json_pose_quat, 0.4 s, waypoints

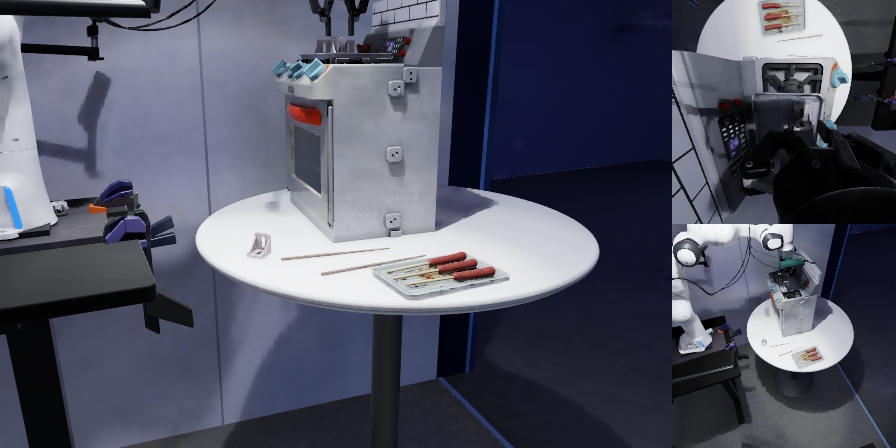R 649 -24 431, 3 2 -100, -99 13 -3, 48. Camera 134 -1094 367, 41 86 -29, 90 -43 0
{"arm": {"position": [0.649, -0.024, 0.431], "rotation": [0.016, -0.661, 0.750, -0.003], "gripper": 0.048}}

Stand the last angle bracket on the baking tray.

{"arm": {"position": [0.572, -0.037, 0.453], "rotation": [0.021, -0.615, 0.788, 0.004]}}
